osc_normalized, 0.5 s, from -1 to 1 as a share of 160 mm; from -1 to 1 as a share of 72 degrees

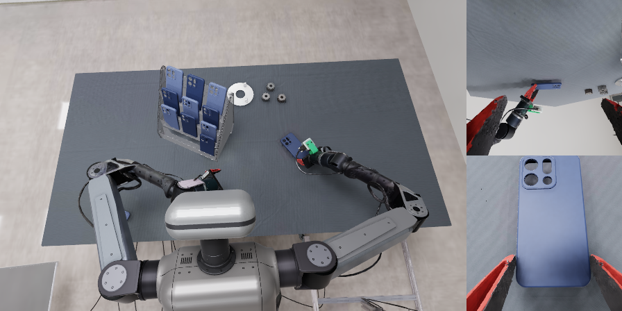R 426 -393 35, 45 28 -85, 51 -86 -1, 71. L 296 -23 189, 31 -57 -76, 88 48 0, 97. Camera 79 -44 1141, 32 -2 -95, -8 -100 -1

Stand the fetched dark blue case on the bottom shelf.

[-0.226, 0.692, 0.340, -0.106, 0.050, 0.446, -0.19, 0.000, 0.000, 0.000, 0.000, 0.000, 0.000, -1.00]
